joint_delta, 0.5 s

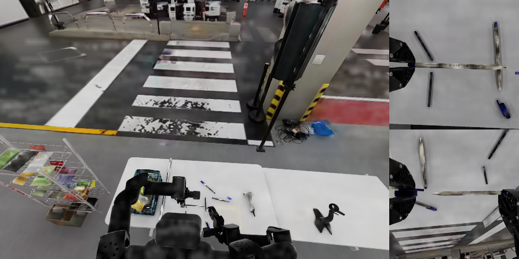R joints -42 -60 105 -119 3 41 -33, 367 -162 102, 80 34 -50, 55 -4 84, 12. L joints -82 18 -108 -94 50 66 -21, 393 42 102, 0 -4 -100, -100 1 0, 6. Camera -56 -59 1377, 70 3 -72, 5 -100 1

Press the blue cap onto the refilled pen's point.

R500524508540521483485488 L500500500500500500500494
